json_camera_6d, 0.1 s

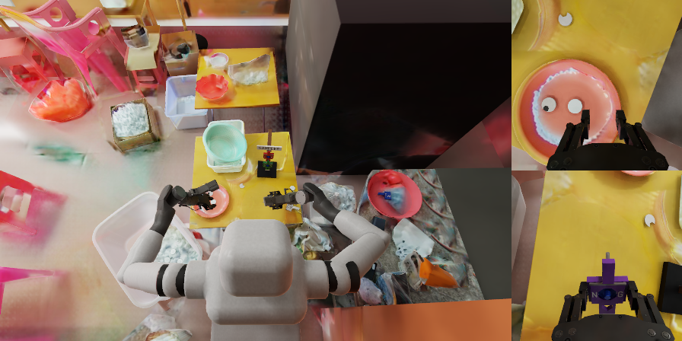R 76 154 1396, -56 16 81, -17 -98 8, 48. L -213 158 1365, 47 19 86, 43 81 -41, 32. Camera 1414, 0 -46 -89
{"right": {"position": [0.076, 0.154, 1.396], "rotation": [-0.812, 0.095, -0.576, -0.169, -0.983, 0.076], "gripper": 0.048}, "left": {"position": [-0.213, 0.158, 1.365], "rotation": [0.773, -0.560, -0.299, 0.425, 0.806, -0.412], "gripper": 0.032}}

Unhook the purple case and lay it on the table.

{"right": {"position": [0.072, 0.168, 1.394], "rotation": [-0.876, 0.198, -0.439, -0.290, -0.945, 0.153], "gripper": 0.037}, "left": {"position": [-0.214, 0.157, 1.365], "rotation": [0.773, -0.560, -0.299, 0.425, 0.806, -0.412], "gripper": 0.032}}
